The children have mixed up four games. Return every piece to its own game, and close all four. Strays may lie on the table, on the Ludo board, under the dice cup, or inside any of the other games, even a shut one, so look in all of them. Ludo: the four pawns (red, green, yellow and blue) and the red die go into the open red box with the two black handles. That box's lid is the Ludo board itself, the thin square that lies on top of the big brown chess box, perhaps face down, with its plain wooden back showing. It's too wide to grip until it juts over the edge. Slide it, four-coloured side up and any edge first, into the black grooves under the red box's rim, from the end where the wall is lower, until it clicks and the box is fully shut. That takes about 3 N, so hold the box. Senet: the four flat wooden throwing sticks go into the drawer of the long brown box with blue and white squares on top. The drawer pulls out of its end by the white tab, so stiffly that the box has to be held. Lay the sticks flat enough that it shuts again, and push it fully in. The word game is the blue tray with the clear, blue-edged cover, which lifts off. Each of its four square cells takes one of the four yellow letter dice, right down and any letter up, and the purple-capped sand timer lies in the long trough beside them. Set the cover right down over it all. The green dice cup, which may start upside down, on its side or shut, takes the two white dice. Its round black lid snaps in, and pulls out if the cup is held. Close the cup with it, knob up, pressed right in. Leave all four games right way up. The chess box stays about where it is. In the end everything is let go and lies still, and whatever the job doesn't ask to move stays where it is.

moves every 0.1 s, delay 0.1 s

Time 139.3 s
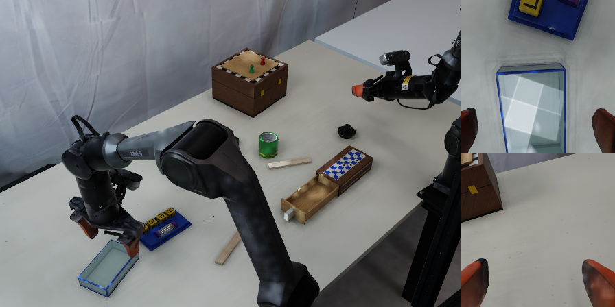C540 R591696552445545570583521552071 L443703428504600500587497450092

L493499486498495502500
L493499487498496502500
L494499487498496502500
L494499487498496502500
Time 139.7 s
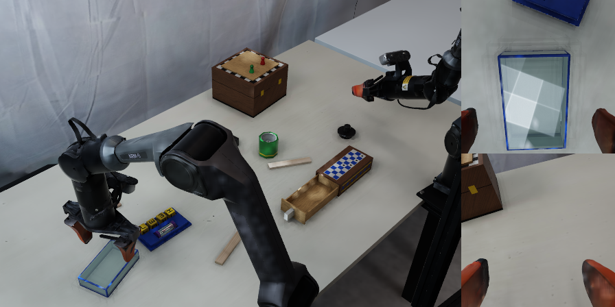C540 R591696552445545570583521552071 L441703425502600499588498453092

L495499490498497502500
L497500492498498501500
L498500494
L499500495
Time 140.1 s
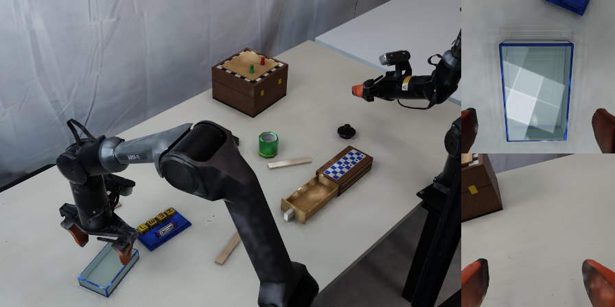C540 R591696552445545570583521552071 L440703423501600497589498455092

L499500495
L499500496
L499500496
L500500497
hold
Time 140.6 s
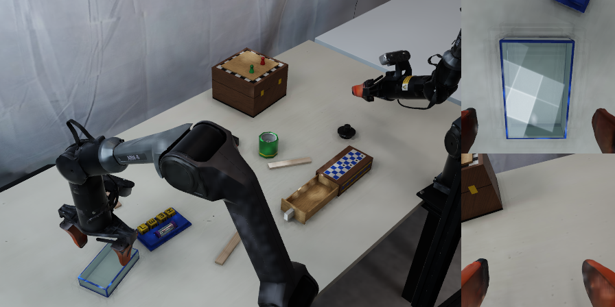C540 R591696552445545570583521552071 L440703423501600497590498456092

hold
hold
hold
L501509501
L501518502
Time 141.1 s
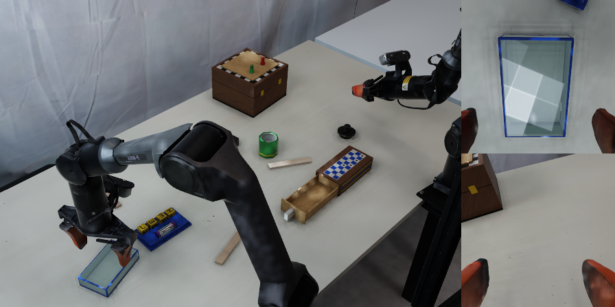C540 R591696552445545570583521552071 L440703422501600497590498456092

L501517502
L500520502
L500521501
L501522501
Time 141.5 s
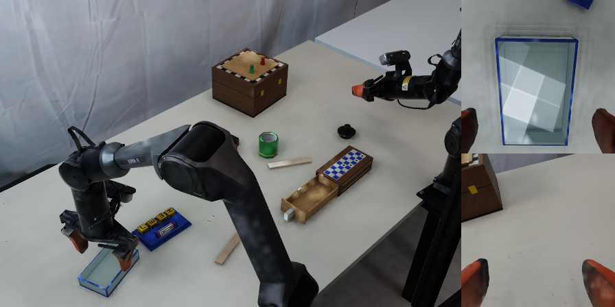C540 R591696552445545570583521552071 L440707422499600497590499456092

L501520501
L501518501
L501516501
L501516501
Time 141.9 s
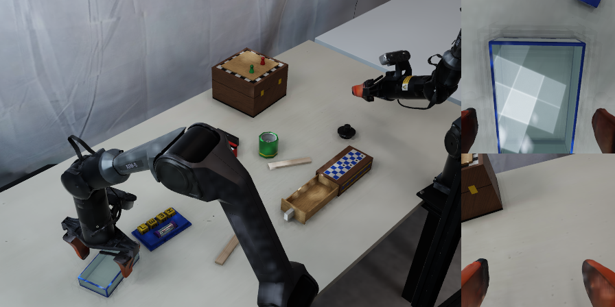C540 R591696552445545570583521552071 L439711422499600497590499456092

L501515500
L501515500
L502512500
L502510501
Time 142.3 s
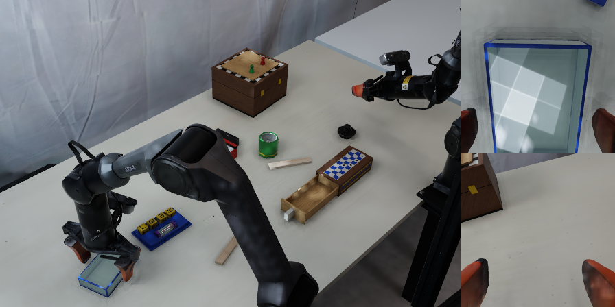C540 R591696552445545570583521552071 L439714422499600497590499456092

L502508501
L502507500
L502507500
L501507500
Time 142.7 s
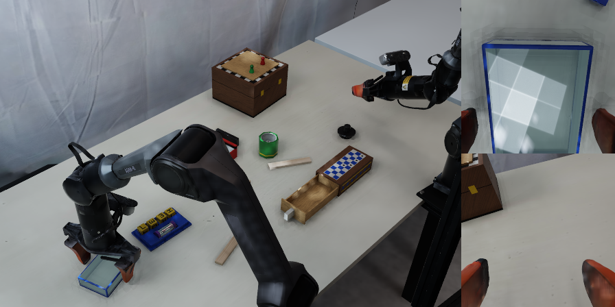C540 R591696552445545570583521552071 L439715422499600497590499456092

L501505501
L501503501
hold
hold
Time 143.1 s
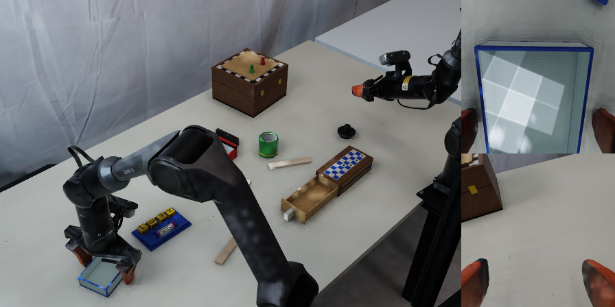C540 R591696552445545570583521552071 L440716422500600496590498456092

L500500501501500500470
L500500501501500500470
L500500501501500500483
L500500500501500500495
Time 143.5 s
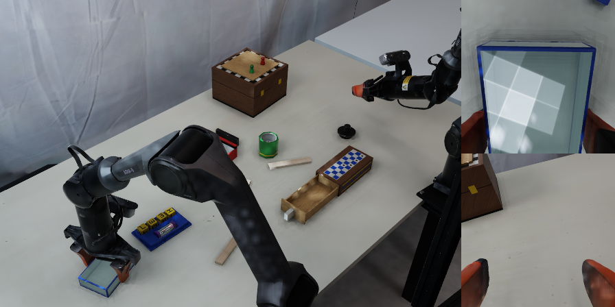C540 R591696552445545570583521552071 L440716422500600497590498456068

L500500500500500500495
L500500500500500500494
L500500500501500500504
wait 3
L501489501
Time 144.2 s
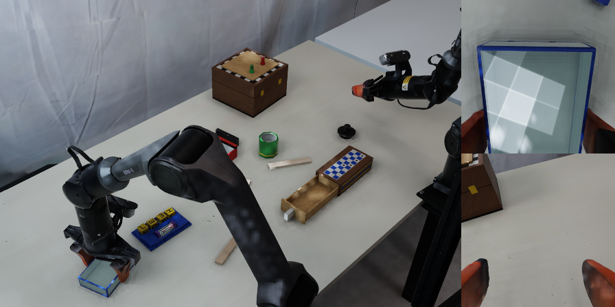C540 R591696552445545570583521552071 L440716422500600497590498456068

L501478501
L510474511499504500500
L518470521499508500500
L515476520499507500500
L518481524499509500500
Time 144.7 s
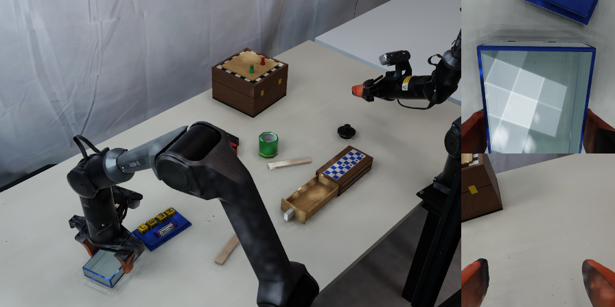C540 R591696552445545570583521552071 L443712426501600497588498452068

L520484527500510501500
L523484531500511501500
L526484533500512501500
L528484533500512500500
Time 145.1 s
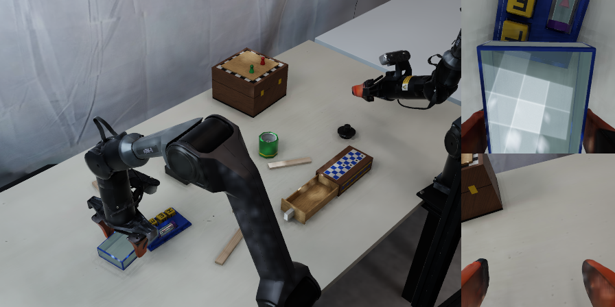C540 R591696552445545570583521552071 L450709434501600497582498443068

L526484532500512501500
L523486530500510501500
L519488525501509501500
L515490521501507501500
